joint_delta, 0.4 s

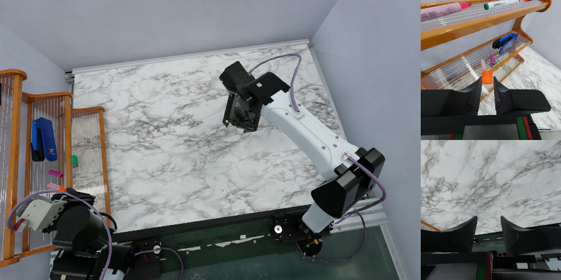R joints 26 112 103 -70 6 49, 355 -120 143, 19 0 -98, -40 -91 -8, 59. L joints -16 31 28 -21 -63 -28, 212 394 214, 63 75 -19, 78 -62 11, 26. Camera 149 -1 766, 27 -4 -96, -16 -99 0

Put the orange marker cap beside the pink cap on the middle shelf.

R500500500500500500501 L598525489512523517474
